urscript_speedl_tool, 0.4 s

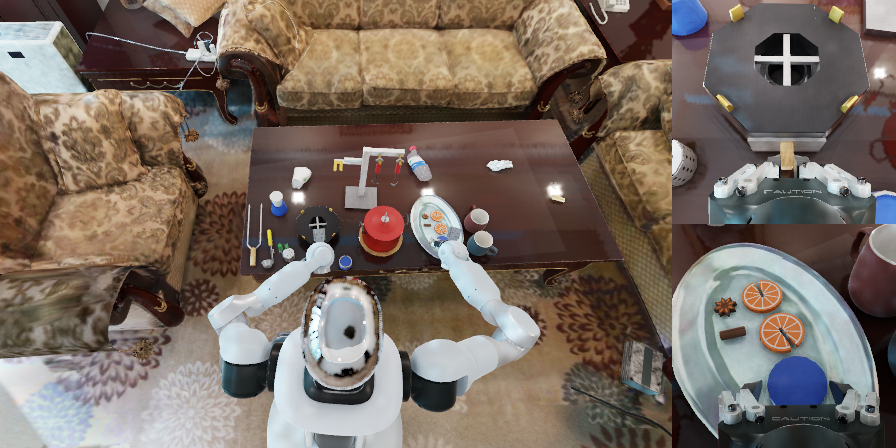R 480 1388 676, 18 82 54, 95 -1 -31, 75. L -58 1364 626, -5 88 47, 99 0 10, 14. Camera 1405, 1 87 48, 100 -1 0

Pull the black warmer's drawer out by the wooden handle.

speedl(in_tool([0.000, 0.000, 0.000, 0.00, 0.00, 0.00]), a=5) # right
rq_move(64) # right
speedl(in_tool([-0.119, 0.000, -0.061, 0.00, 0.00, 0.00]), a=5) # left
rq_move(255) # left
